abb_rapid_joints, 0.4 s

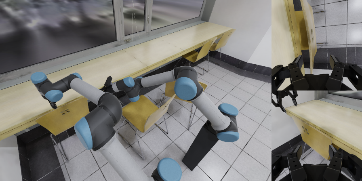R joints -150 -41 71 -181 -77 -7, 703 319 216, 63 61 -49, 69 -72 -1, 60. L joints -167 -41 45 -109 -92 109, 818 624 205, 25 2 -97, -96 10 -25, 60. Camera -70 564 941, 58 -46 -68, -62 -78 0
T_ROB_R: MoveAbsJ [-150.1,-40.6,71.4,-181.0,-77.5,-6.8], vmax, fine, tool0;
T_ROB_R: g_MoveTo 60.0;
T_ROB_L: MoveAbsJ [-166.6,-40.7,45.4,-109.2,-92.2,108.8], vmax, fine, tool0;
T_ROB_L: g_MoveTo 59.8;

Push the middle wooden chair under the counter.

T_ROB_R: MoveAbsJ [-150.2,-40.7,71.4,-181.1,-77.5,-6.9], vmax, fine, tool0;
T_ROB_R: g_MoveTo 59.8;
T_ROB_L: MoveAbsJ [-166.6,-41.2,45.5,-109.2,-92.1,108.8], vmax, fine, tool0;
T_ROB_L: g_MoveTo 59.6;
